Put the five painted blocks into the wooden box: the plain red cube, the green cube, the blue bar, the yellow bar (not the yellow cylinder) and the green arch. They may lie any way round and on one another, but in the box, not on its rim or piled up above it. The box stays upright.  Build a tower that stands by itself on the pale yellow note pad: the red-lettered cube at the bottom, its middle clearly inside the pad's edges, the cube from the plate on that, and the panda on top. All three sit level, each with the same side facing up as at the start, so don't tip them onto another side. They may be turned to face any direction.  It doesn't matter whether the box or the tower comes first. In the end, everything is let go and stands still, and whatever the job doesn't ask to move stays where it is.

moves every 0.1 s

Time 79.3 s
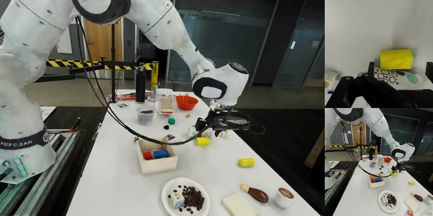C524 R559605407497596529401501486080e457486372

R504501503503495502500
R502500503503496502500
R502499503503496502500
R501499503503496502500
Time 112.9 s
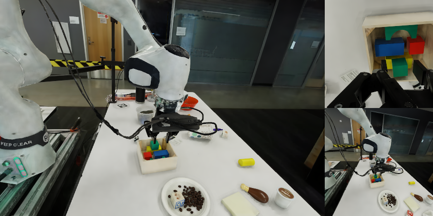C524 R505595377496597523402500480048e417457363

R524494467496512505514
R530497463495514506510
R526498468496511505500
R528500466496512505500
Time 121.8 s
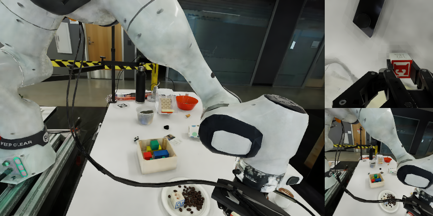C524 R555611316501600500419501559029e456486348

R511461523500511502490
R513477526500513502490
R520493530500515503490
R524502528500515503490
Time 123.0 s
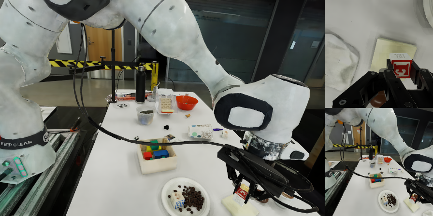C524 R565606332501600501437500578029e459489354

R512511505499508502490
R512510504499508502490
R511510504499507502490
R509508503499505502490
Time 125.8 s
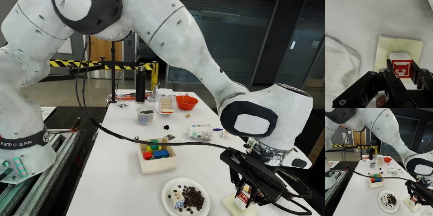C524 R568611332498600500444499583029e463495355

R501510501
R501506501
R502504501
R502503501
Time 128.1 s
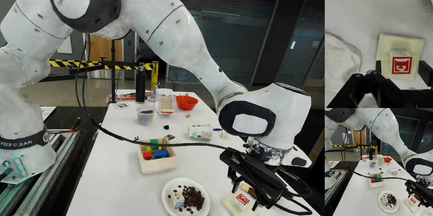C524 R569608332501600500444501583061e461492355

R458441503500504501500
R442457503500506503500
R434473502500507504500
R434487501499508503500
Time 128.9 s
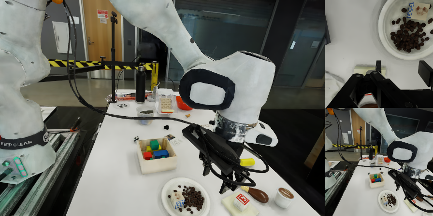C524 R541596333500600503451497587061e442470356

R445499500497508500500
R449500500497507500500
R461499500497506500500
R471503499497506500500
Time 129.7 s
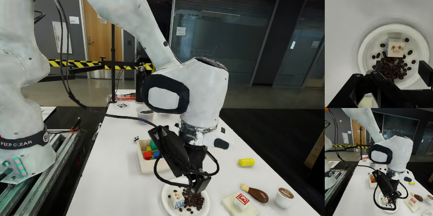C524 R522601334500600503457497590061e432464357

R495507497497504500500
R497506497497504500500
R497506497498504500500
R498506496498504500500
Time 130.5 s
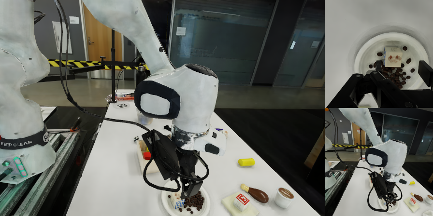C524 R519605334500600502459498591061e432464357

R504500497498503500500
R505500497498503500500
R505500497498503500500
R504500497498502500500
R504500497
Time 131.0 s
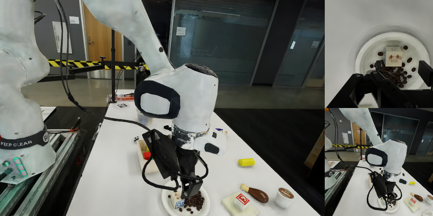C524 R519605334500600501461499592061e433464358

R503501497
R503501497
R503501498
R502501498
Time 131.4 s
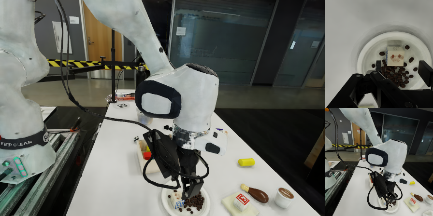C524 R520605333500600500461500592061e433464358

hold
hold
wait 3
R500510501
R501518500
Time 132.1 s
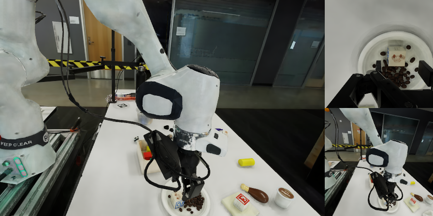C524 R520606333500600500461500592061e434465358

R502524500
R503525501
R504522502
R505517503
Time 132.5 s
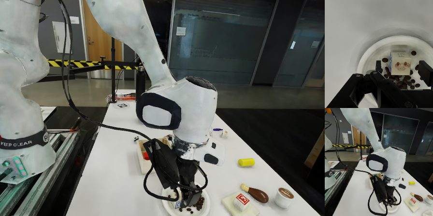C524 R519612332499600499461501592061e438467358

R506513504
R505511504
R505509504
R501504505
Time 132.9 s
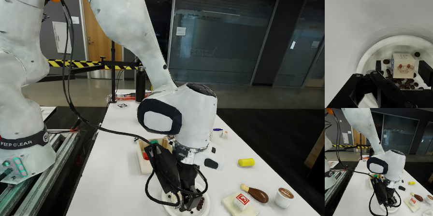C524 R520615332499600498460501592061e441469358

R498500505
R498498505
R498498505
R498498505
R498498505
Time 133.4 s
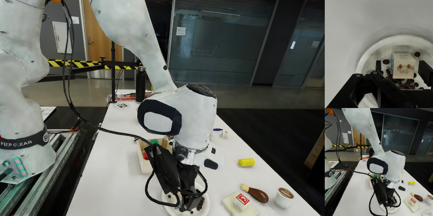C524 R520616332499600498461501592061e441469358

R497498505
R497498503
R496498501
R497497500
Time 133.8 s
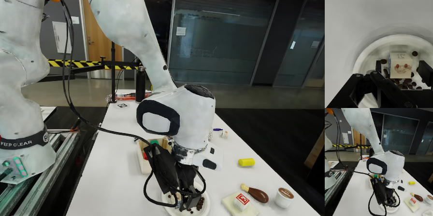C524 R520616333500600500461500592061e441469357

R498497500
R499498501
hold
hold
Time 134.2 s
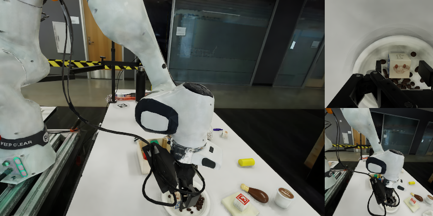C524 R519615333500600500461500592061e440468357

hold
hold
hold
R501501499500501501460
R501501499500501501460
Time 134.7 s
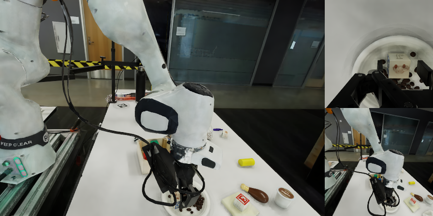C524 R519615334500600500461500592057e440468357

R501501499500501501460
R501501499500501501460
R501501499500500501463
R501501499500500501470
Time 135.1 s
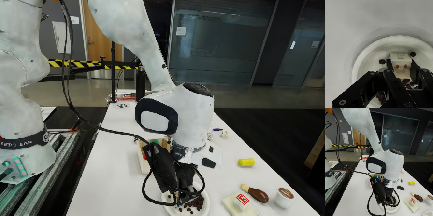C524 R519615334500600500461500592030e440468357

R498479500500500501470
R495456501500500501470
R509442500500498501490
R523435499499496500490
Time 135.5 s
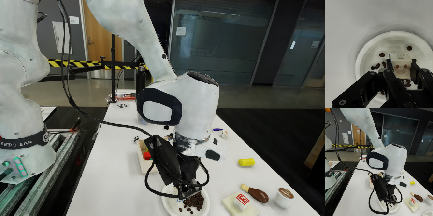C524 R521606334500600502460499592030e436466357

R536450499499495500490
R542470498498494501490
R545488497498494502490
R533500497498494503490
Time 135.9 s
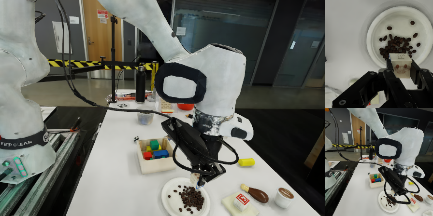C524 R533594334502600502457499590030e434465358

R537506497498494503490
R541508497498493503490
R548506497498493502490
R538505497498494502490
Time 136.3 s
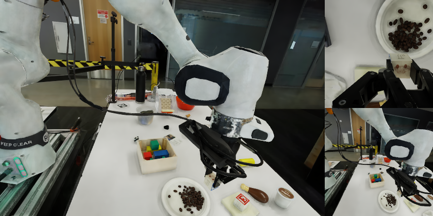C524 R542594333501600501453499588030e441469357

R540506496499494502490
R542507496499494502490
R545506496499494502490
R539506496499495502490
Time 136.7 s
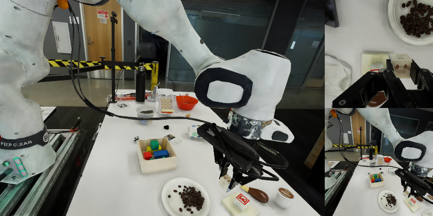C524 R554595333501600501449500586030e449476357

R534511496499495502490
R528514496500495502490
R524515496500496502490
R521514496500496501490
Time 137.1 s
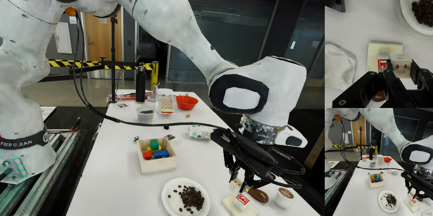C524 R561598333501600501447500585030e454482356

R518512497500497501490
R515510498500497501490
R513508498500497501490
R512507499500497501490
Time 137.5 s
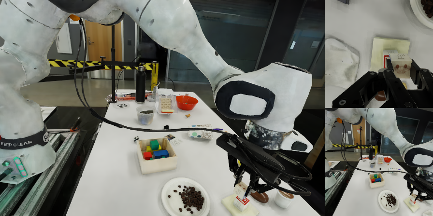C524 R565600332501600501445500584030e457486356

R511507499500497501490
R510507499500497502490
R507506499
R505504498
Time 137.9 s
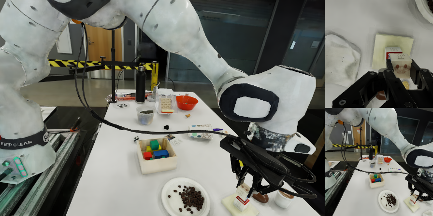C524 R567601332500600501444500583030e459488355

R504503498
R503502498
R502502499
R501502499
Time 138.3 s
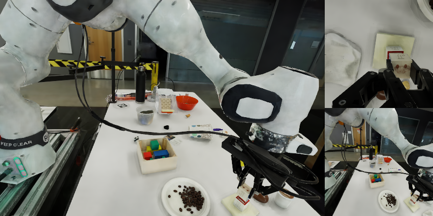C524 R568601332500600501444499583030e459489355

R501502499
R500501498
hold
hold
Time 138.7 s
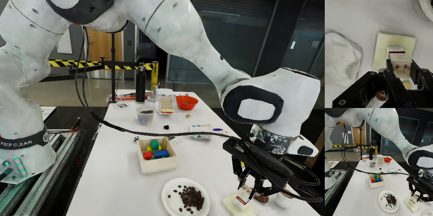C524 R568602332499600501443499582030e460490355

hold
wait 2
R500504501
R501507501
R502510500
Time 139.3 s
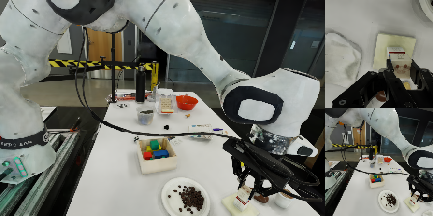C524 R568602332499600501443499582030e460490355

R503511500
R504511499
R505509499
R503505499
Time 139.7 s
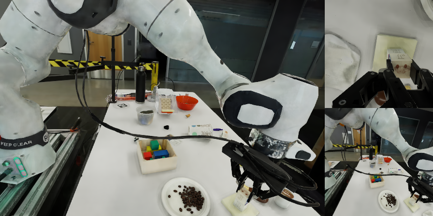C524 R568605332498600501443498582030e461492355

R501502500
R500502500
R500502500
R500502500
R500502500
R500502500
R500502500
R500502500
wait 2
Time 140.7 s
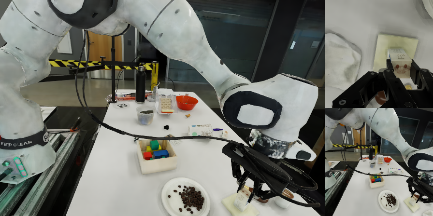C524 R568605332499600501443499582030e461492355

R499502501
R499502501
R498502501
R498501501
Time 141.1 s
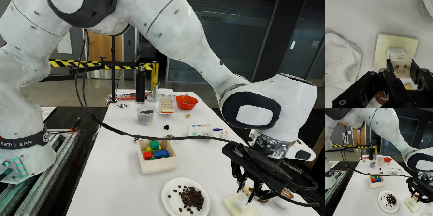C524 R568605332500600500443499582030e461492355

R498501501
R499501501
R499501501500501500532
R499501501500501500532
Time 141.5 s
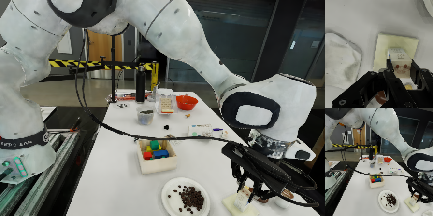C524 R568606332500600500443499582035e461491355

R499501501500501500532
R501498500500501500523
R500472500500501499514
R497449501500500499505
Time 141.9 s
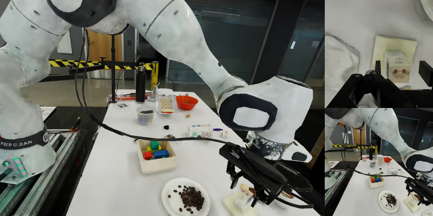C524 R567605332500600501443500582062e460490355

R485448511500505500500
R470455520500510501500
R458469528500513503500
R451483533500514503492
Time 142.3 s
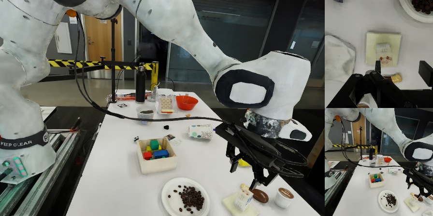C524 R563594338501600502451499587061e454482357

R450490533499515502492
R451493530498516501494
R463493519498511501500
R464492517498511500500
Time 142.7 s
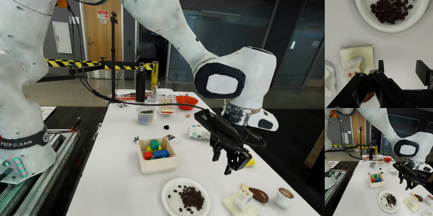C524 R552594348499600502464498593054e447474361

R464491518498513500500
R461492522498515500500
R469492517498511500500
R468491519498511499500
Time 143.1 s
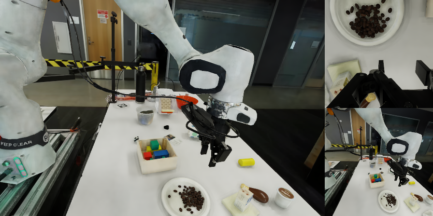C524 R544594354499600502475498597053e441469363

R467491519498512499500
R462492523498514499500
R471492517499511499500
R469492518499511499500
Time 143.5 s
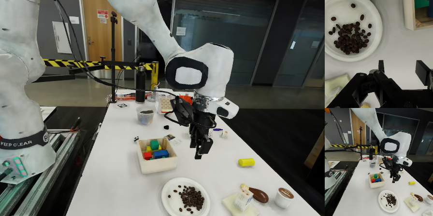C524 R534594363499600501488499599053e434465366

R468491519499513499500
R464492522499515499500
R472492517499511499500
R471491518499511499500
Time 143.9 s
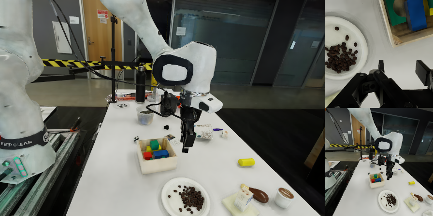C524 R525594370499600501501499600053e428461367

R470491520499512499500
R466492524499514499500
R474492518499510499500
R473492520499511499500
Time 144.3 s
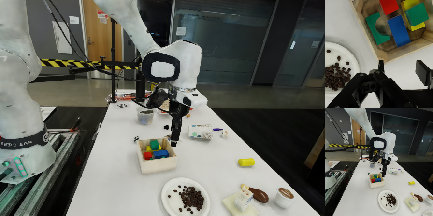C524 R516594377499600501513499599053e422458367

R471492521499513499500
R467493526499515499500
R475493520499511499500
R473492521499511499500
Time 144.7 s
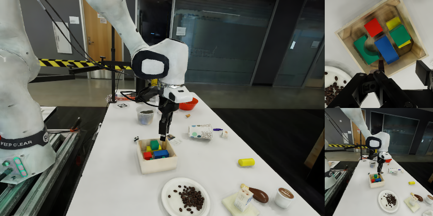C524 R507594384499600500526500597053e416456368

R472492522500512499500
R468492526500514499500
R476492520500511499500
R474493521500511498500
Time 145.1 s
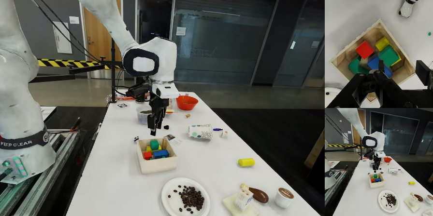C524 R498593391499600501537500593053e410455367

R473493523499513498500
R468494527499514499500
R476494521499510499500
R476500521500511499500
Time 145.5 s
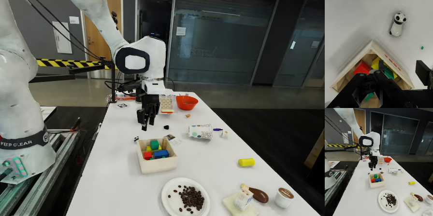C524 R490594399499600500548501588053e405454368

R476506520500513499500
R475511522500514499500
R480509519500511499500
R487512514500510499500
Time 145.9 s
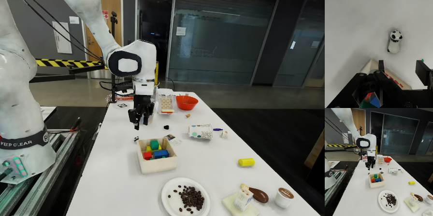C524 R482597404500600500558501581053e404454368

R494514509500509499500
R498516507500508500500
R500517506500507500500
R502517506500506500500
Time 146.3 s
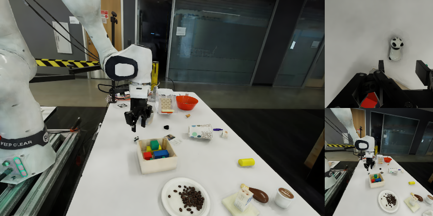C524 R480602405501600500565500576053e406454370

R503515506500505500500
R503513506500504501500
R503511506500504501500
R503510506500504500500
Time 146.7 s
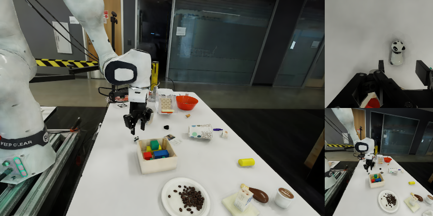C524 R479605406500600500567500574053e409455371

R503509507500503500500
R503507506
R504505505
R504502504
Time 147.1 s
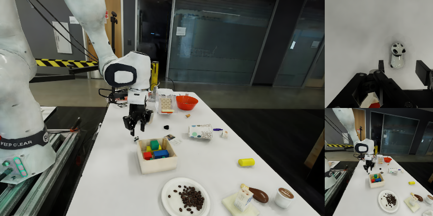C524 R479607406500600500569499572053e411455372

R505501504
R505500504
R505500504
R505500504
R505501503
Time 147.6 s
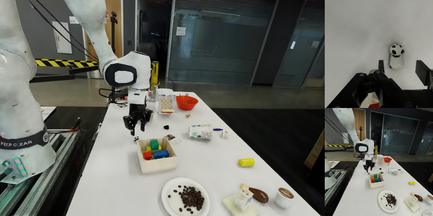C524 R479607407501600500569499572053e411455372

R504501502
R503501500
R502501499
hold
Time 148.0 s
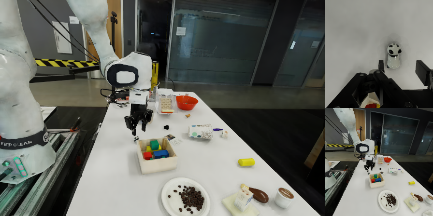C524 R480608408501600500569499572053e412456373

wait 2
R498499499
R498499499
R499499499
R499499499
R499499499
R499499499
R499509499500501500500
R499517499
R500524500
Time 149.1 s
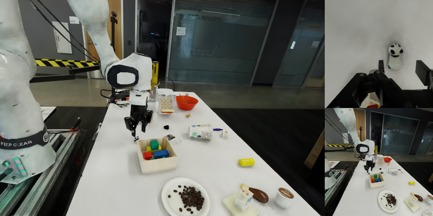C524 R480609407500600500570500572053e414456373

R502526501500502500500
R503525502
R505521503
R506517504
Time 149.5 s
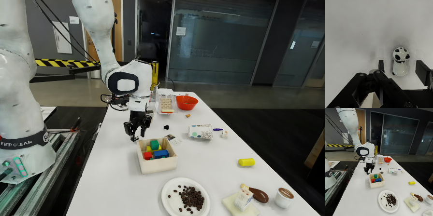C524 R479615406498600499570502571053e419458376

R506515504
R506513504
R503508503
R501504502
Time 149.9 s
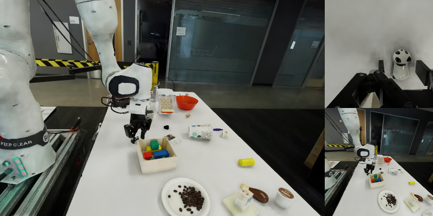C524 R479618406498600499570502571053e422460377

R501502502
R502501502501502498500
R502501502501502498500
R502501502
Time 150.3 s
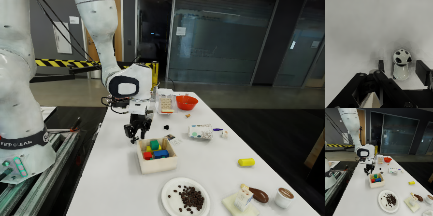C524 R479618406498600499571502570053e422460377

R502501502
R502501502
R501501502
hold
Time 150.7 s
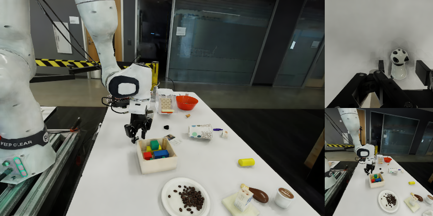C524 R480618407500600499572501570053e422460377

R499502500
R499501499
hold
hold
